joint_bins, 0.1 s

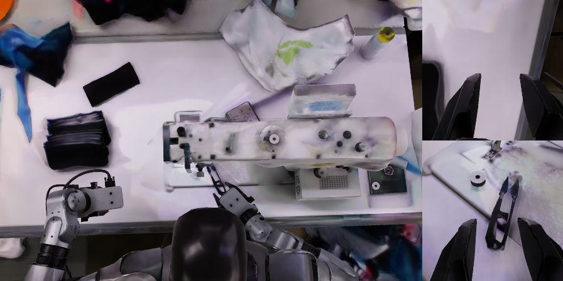R joints -1 -42 51 -40 21 29 -17, 157 -21 39, 61 55 -57, 67 -74 0, 36. L joints 47 78 44 -29 -11 14 -72, 129 269 98, 2 -26 -97, -99 -13 1, 36. Camera 125 8 1104, 15 0 -99, 0 -100 0

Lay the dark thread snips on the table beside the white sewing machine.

129 132 129 136 125 122 128 112 128 128 128 128 128 128 128 112
